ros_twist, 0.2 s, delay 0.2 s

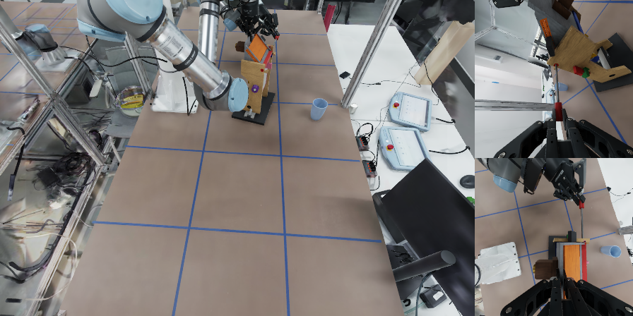R 411 -25 400, 5 7 -100, 97 -24 3, 7. L 550 172 312, 59 -68 -43, -48 14 -87, 17. Camera 414 -1141 1008, -3 58 -82, 100 6 0

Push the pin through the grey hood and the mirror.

right_twist: {linear: {x: 0.000, y: 0.000, z: 0.000}, angular: {x: 0.00, y: 0.00, z: 0.00}}
right_gripper: {position: 0.029}
left_twist: {linear: {x: -0.003, y: -0.007, z: 0.004}, angular: {x: -0.01, y: 0.00, z: -0.02}}
left_gripper: {position: 0.000}
